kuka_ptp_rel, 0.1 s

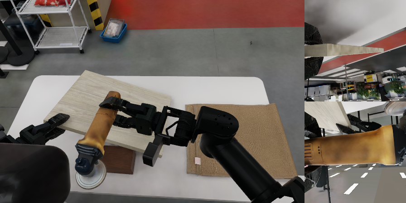R joints -23 -50 35 -108 32 -41 6, 395 9 321, 23 97 -1, 9 -1 100, 47. L joints 27 31 7 -135 114 15 33, 426 175 206, 82 -42 -40, 28 -32 91, 18. Camera 17 -207 886, 59 10 -80, 7 -100 -7

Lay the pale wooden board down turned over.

R: PTP_REL {A1 -0.64, A2 0.49, A3 0.61, A4 1.18, A5 0.06, A6 -1.28, A7 -0.12}
R: GRIP(6.2)
L: PTP_REL {A1 2.14, A2 -1.49, A3 -0.26, A4 0.17, A5 -1.68, A6 -0.21, A7 -2.53}
L: GRIP(0.0)
